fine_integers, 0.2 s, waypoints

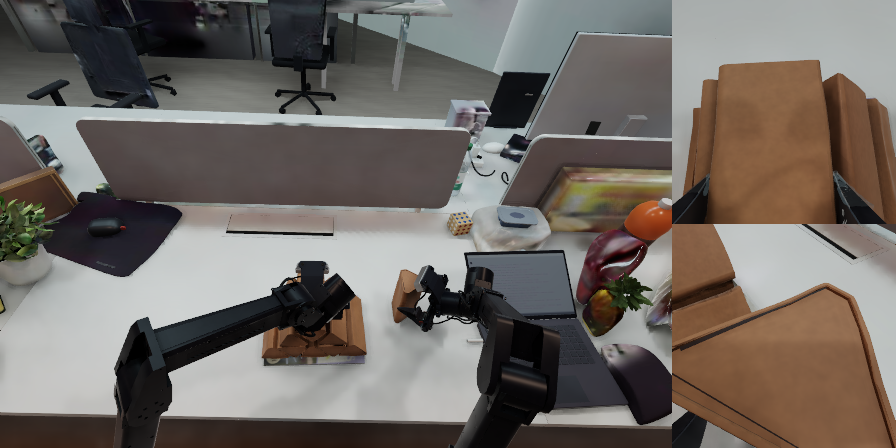R 412 -272 96, 43 75 -50, 86 -50 -1, 81. L 363 -15 148, 64 6 -77, 5 -100 -4, 70. Camera -72 -56 878, 69 -2 -72, 1 -100 3
41213,-27200,9572,-20416,-11621,-11744,8117,36294,-1539,14805,-29015,-464,-10478,7016

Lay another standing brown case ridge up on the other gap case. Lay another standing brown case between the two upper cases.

41462,-27318,9326,-20593,-11623,-11740,4167,36208,-1590,14596,-29039,-300,-10366,7833
